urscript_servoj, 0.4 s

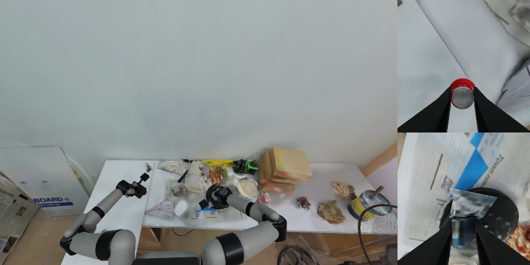R joints -59 61 -83 -108 -19 15 -54, 384 -215 95, 6 -1 -100, 88 47 5, 30. L joints -29 60 -38 -106 47 55 -13, 464 254 94, 30 -22 -93, -57 -82 1, 29. Camera -54 -70 1204, 69 -4 -72, -3 -100 3
servoj([-1.0364, 1.0710, -1.4415, -1.8840, -0.3336, 0.2602, -0.9472]) # right
rq_move(171) # right
servoj([-0.5088, 1.0393, -0.6558, -1.8526, 0.8230, 0.9587, -0.2282]) # left
rq_move(172) # left

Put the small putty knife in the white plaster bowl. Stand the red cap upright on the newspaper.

servoj([-1.0156, 1.1188, -1.4090, -1.8960, -0.2375, 0.4252, -0.8721]) # right
rq_move(255) # right
servoj([-0.5206, 1.0468, -0.7374, -1.9733, 0.7909, 0.9657, -0.2059]) # left
rq_move(255) # left
